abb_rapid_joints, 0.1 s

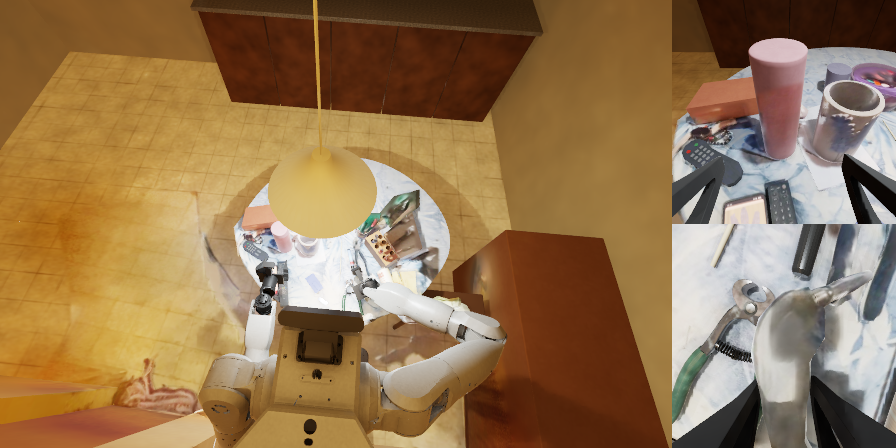R joints -43 -54 88 111 -95 -42 -44, 403 -146 55, 20 12 -97, 52 -86 0, 37. L joints -30 3 3 -125 4 26 1, 455 246 211, 94 -1 -34, -1 -100 0, 89. Camera 59 -26 1480, 43 2 -90, 8 -100 2
T_ROB_R: MoveAbsJ [-43.1,-53.5,88.1,111.1,-94.9,-41.6,-43.5], vmax, fine, tool0;
T_ROB_R: g_MoveTo 37.1;
T_ROB_L: MoveAbsJ [-29.9,3.5,3.4,-125.4,4.2,25.8,1.1], vmax, fine, tool0;
T_ROB_L: g_MoveTo 89.3;

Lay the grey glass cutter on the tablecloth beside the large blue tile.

T_ROB_R: MoveAbsJ [-44.2,-49.7,90.1,110.5,-99.2,-39.1,-49.0], vmax, fine, tool0;
T_ROB_R: g_MoveTo 23.9;
